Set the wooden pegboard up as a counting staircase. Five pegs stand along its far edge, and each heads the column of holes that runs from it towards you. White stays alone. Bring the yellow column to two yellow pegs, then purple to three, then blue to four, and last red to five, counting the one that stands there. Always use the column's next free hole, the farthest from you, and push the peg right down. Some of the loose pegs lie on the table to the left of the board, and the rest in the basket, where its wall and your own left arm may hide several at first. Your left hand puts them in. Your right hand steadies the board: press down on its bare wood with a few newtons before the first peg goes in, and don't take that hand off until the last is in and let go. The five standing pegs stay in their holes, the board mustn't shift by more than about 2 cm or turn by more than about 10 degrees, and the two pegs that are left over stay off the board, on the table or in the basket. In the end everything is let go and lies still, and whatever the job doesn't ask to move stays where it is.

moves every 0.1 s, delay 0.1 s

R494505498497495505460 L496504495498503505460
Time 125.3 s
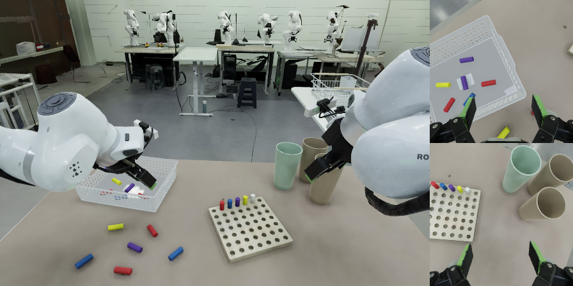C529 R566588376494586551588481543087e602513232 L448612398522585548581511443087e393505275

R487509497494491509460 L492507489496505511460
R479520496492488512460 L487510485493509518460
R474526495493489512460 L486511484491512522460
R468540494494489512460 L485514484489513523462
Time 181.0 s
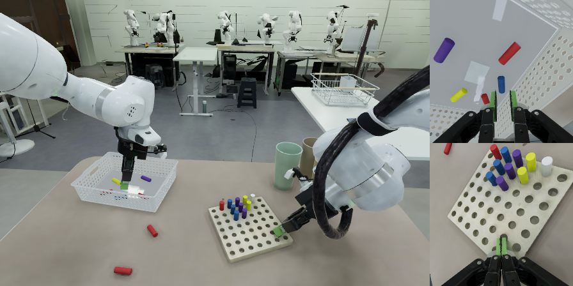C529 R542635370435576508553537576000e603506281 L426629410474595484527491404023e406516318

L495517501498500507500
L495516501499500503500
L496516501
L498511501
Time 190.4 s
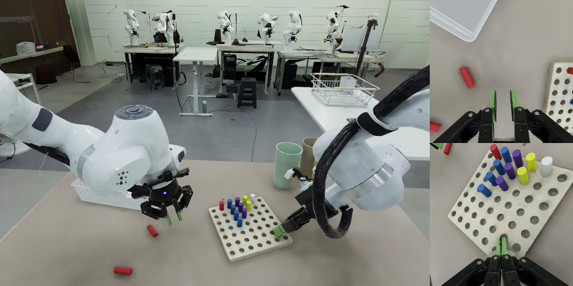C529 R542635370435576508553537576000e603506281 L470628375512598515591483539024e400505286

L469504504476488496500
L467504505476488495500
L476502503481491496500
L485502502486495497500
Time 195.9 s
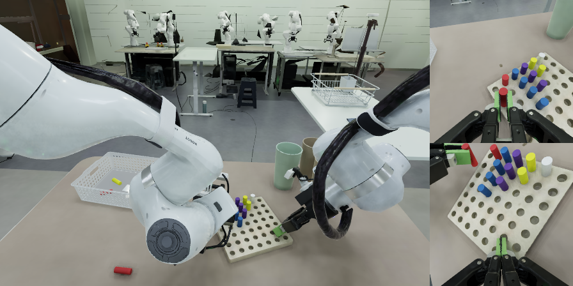C529 R542635370435576508553537576000e603506281 L503626385525553581596499471012e416510297

L514506511514507496490
L505501507506503498490
L502496503
L502493501
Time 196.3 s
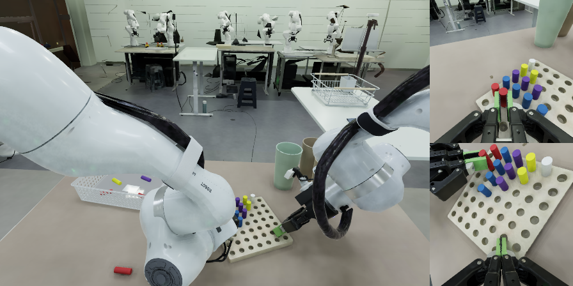C529 R542635370435576508553537576000e603506281 L508630388533539586593501464012e422513301

L500495501
L499497501
L500496501
L500496501
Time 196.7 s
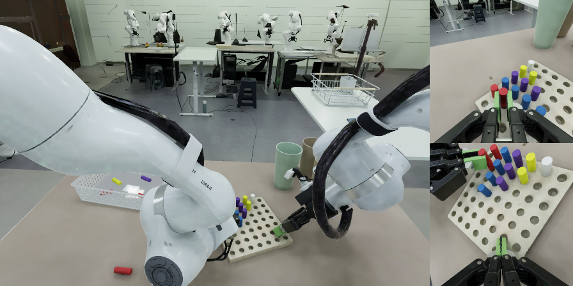C529 R542635370435576508553537576000e603506281 L508629388533539586593501464012e422513301

L500498500
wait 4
L500501499
L500503499
L500506499
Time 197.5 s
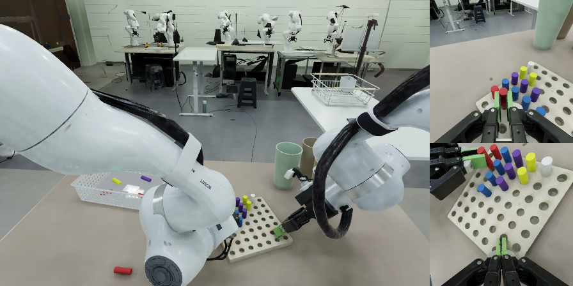C529 R542635370435576508553537576000e603506281 L508629388533538586593500464012e421513301

L501508500
L501509501
L501508501
L501506501
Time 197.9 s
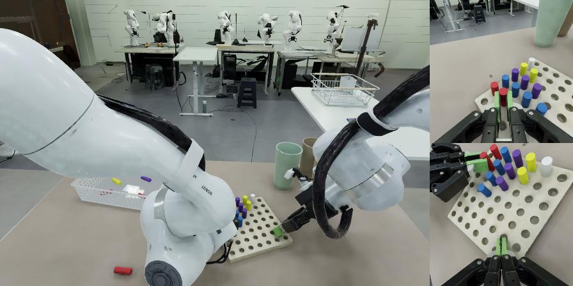C529 R542635370435576508553537576000e603506281 L508631388533538586593500464012e423514302

L501506500
L501506500
L501504500
L501502501
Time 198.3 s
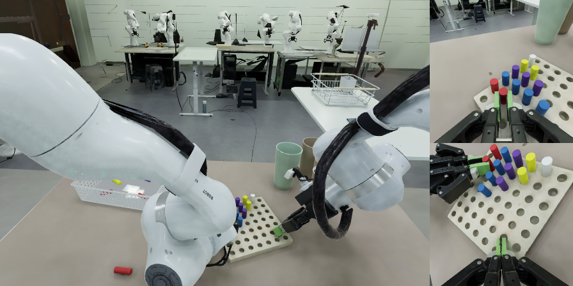C529 R542635370435576508553537576000e603506281 L508633388533538586593500464012e424514303

hold
hold
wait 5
L500500500500500499514
L500499500500500499512
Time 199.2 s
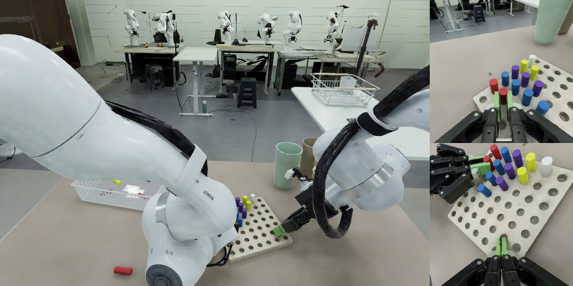C529 R542635370435576508553537576000e603506281 L508633388534538586593500464012e424515303

L500499500500500500512
L500497500
L497493495498499505500
L494489491496498510500
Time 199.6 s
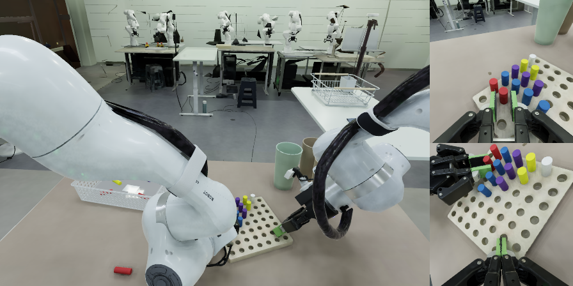C529 R542635370435576508553537576000e603506281 L508634388533539586593501464024e423514303

L484477489493497517500
L474472489491497522500
L460472495489496522500
L470482499492498514500
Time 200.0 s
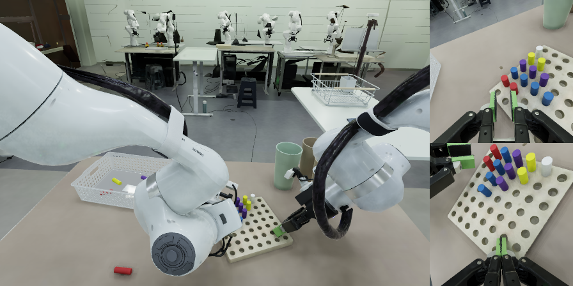C529 R542635370435576508553537576000e603506281 L500626385518554582591521465024e416510296

L466486502492498514500
L477492500495499511500
L465487506492499513500
L474491505494501509500
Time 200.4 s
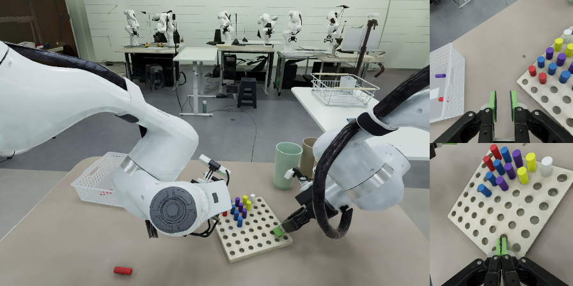C529 R542635370435576508553537576000e603506281 L488621386505564576586536464024e408507290

L463491509491499512500
L477492504494500510500
L465492509490499513500
L476495507493501509500
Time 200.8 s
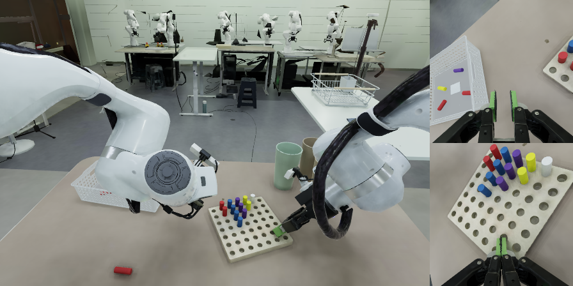C529 R542635370435576508553537576000e603506281 L475618390494572569580545460024e403506287

L463495513489500512500
L455494516485503516500
L441494522480502518500
L445496524479505515500
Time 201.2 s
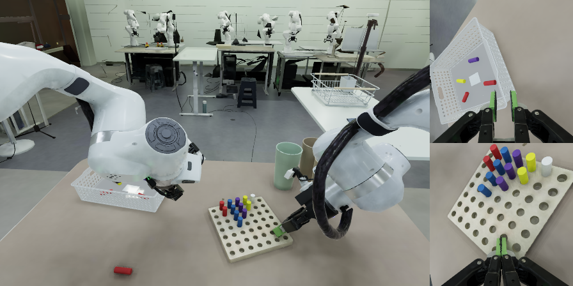C529 R542635370435576508553537576000e603506281 L457616397478580555568553449024e401506288

L448502521478505515500
L450505523477506512500
L449506525476506509500
L449511525475507505500
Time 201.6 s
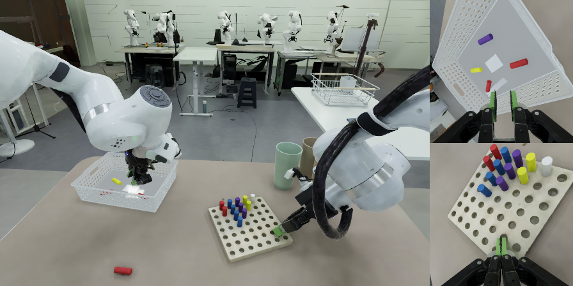C529 R542635370435576508553537576000e603506281 L434617407464588530552546428024e403507296

L451514524474507504500
L463519518475507500500
L473520513475507497500
L487518505480506495500
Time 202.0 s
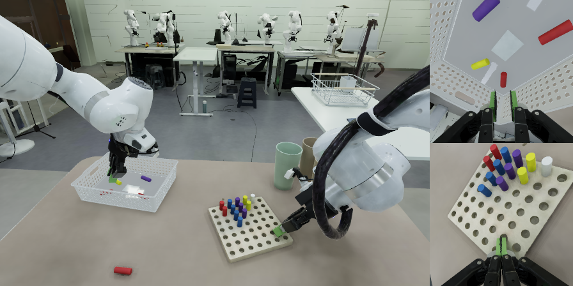C529 R542635370435576508553537576000e603506281 L414625416461592500541518410024e407513311

L493514502485504496500
L501506499493502497500
L502499499
L502497499
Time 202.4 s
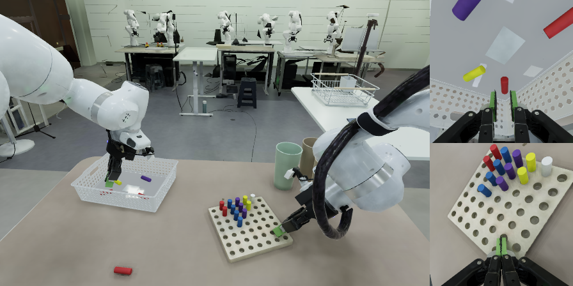C529 R542635370435576508553537576000e603506281 L411631417464592486537500407024e409518321

L502498497
L502499497
L502498498
L501498498
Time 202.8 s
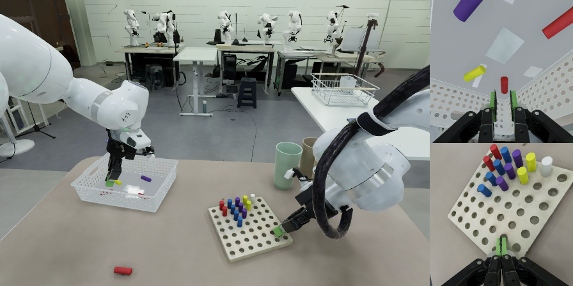C529 R542635370435576508553537576000e603506281 L411630417465593486537500407024e409518320

hold
hold
hold
hold
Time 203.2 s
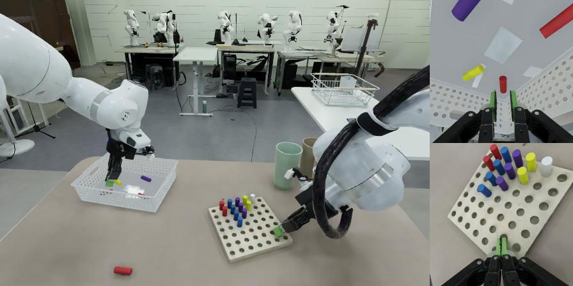C529 R542635370435576508553537576000e603506281 L411630417465593486537500407024e409518320

L497509499
L495518498
L495523499
L497519501
L498510501
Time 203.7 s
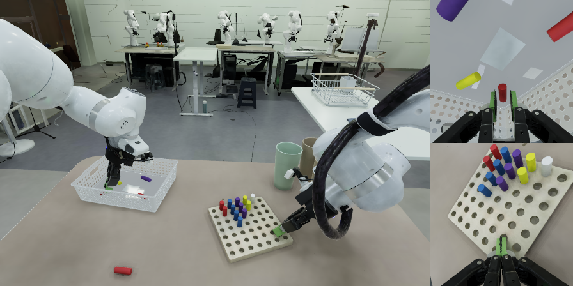C529 R542635370435576508553537576000e603506281 L410637416466593486537499407024e409519322

L498506500
L498504501501500501476
L499503501501500501476
L499501501500500501480
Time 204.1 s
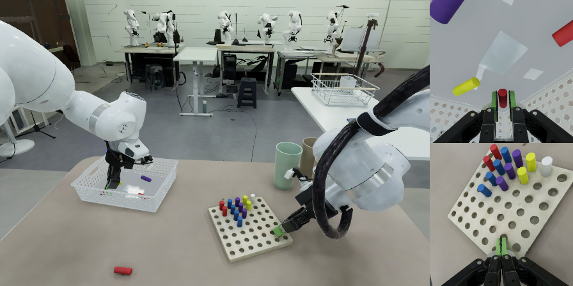C529 R542635370435576508553537576000e603506281 L409639416466593486537500407016e409519322

L499500501500500501488
L499500501500500501488
L500500501500500501488
hold
hold
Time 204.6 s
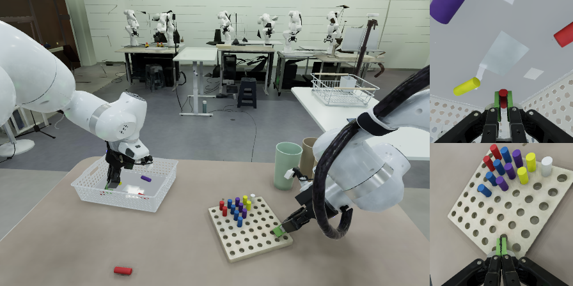C529 R542635370435576508553537576000e603506281 L409639416465593486537500407012e409520323

hold
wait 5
L501493500
L503486501
L510472499
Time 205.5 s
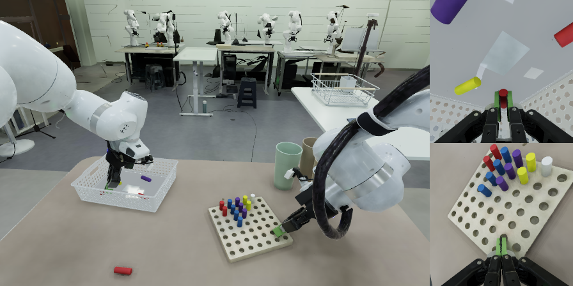C529 R542635370435576508553537576000e603506281 L409638416465592486537500407012e410519322

L516465496
L529461491511497502490
L538463488522493504490
L547472479527494503490
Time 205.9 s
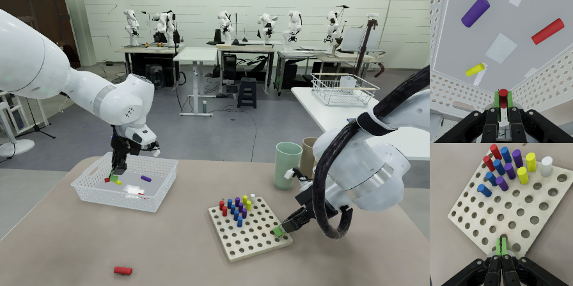C529 R542635370435576508553537576000e603506281 L418623416463593495541511409012e409515314

L546479477526493500490
L546488480526492496490
L549491479526493494490
L551496476525494490490
